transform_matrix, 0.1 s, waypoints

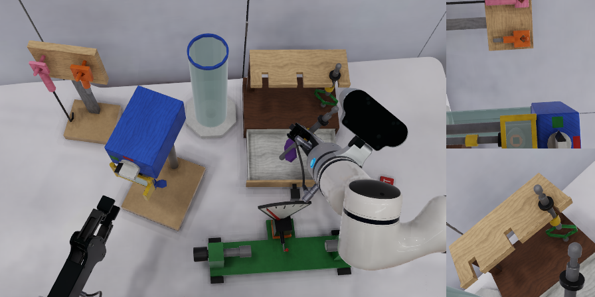R 457 -138 179, 65 -2 -76, -50 -77 -40, 16. L 333 178 256, 89 -46 0, 0 0 100, 29. Camera 133 33 914, 39 -4 -92, -9 -100 0
right matrix: 0.577 -0.501 0.645 0.457 -0.641 -0.768 -0.023 -0.138 0.507 -0.400 -0.764 0.179; gripper: 0.016
left matrix: 0.456 0.000 0.890 0.333 0.890 0.000 -0.456 0.178 0.000 1.000 0.000 0.256; gripper: 0.029

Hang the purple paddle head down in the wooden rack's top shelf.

right matrix: 0.565 -0.376 0.734 0.494 -0.479 -0.874 -0.079 -0.141 0.672 -0.307 -0.674 0.167; gripper: 0.000
left matrix: 0.456 -0.002 0.890 0.333 0.890 -0.005 -0.456 0.178 0.005 1.000 -0.001 0.256; gripper: 0.030
